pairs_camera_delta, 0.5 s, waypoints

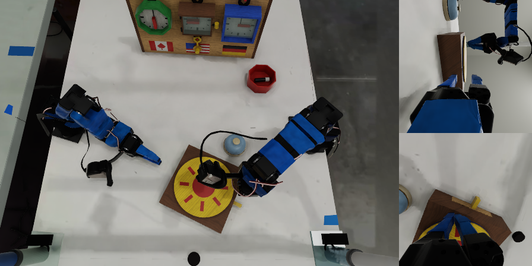R 95 132 540, -8 42 90, 3 91 -42, 0. L -106 63 579, 87 47 -13, 4 -33 -94, 26. Camera 623, 0 -37 -93

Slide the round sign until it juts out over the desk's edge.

R: position x=+0 y=+0 z=+0 | L: position x=-3 y=+10 z=-3 rotation rx=-0.5 ry=+0.7 rz=+2.2 grip=-1
